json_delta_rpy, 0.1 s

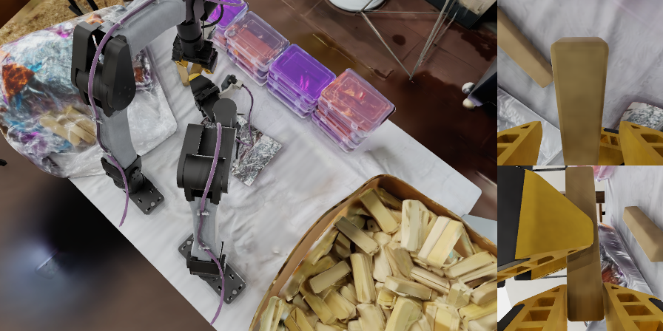R 314 232 110, 17 99 -1, -3 -1 -100, 24. L 349 257 116, -5 -1 -100, 48 -88 -1, 56. Camera 98 -202 893, 19 19 -96, 71 -71 0

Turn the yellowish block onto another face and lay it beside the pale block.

{"right": {"grip": 0.13}, "left": {"position": {"x": 0.7, "y": 0.0, "z": 0.9}, "rotation": {"roll": -0.2, "pitch": 0.0, "yaw": 0.1}, "grip": 0.60}}
